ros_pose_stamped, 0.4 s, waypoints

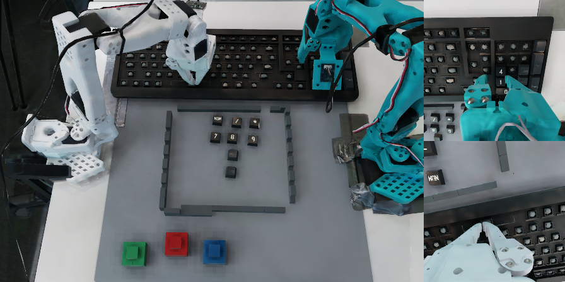R -147 -92 24, 0 0 -100, -15 -99 0, 0. L -185 120 48, -4 1 -100, -4 100 1, 25. Camera 228 -9 582, -42 -5 -91, -8 100 -1
right_pose: {position: {x: -0.1470, y: -0.0918, z: 0.0241}, orientation: {x: 0.997, y: -0.075, z: 0.000, w: 0.000}}
right_gripper: {position: 0.0000}
left_pose: {position: {x: -0.1845, y: 0.1202, z: 0.0479}, orientation: {x: 0.019, y: -1.000, z: -0.005, w: 0.018}}
left_gripper: {position: 0.0254}

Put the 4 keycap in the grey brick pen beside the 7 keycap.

left_pose: {position: {x: -0.1868, y: 0.1258, z: 0.0451}, orientation: {x: 0.018, y: -1.000, z: -0.006, w: 0.017}}
left_gripper: {position: 0.0259}
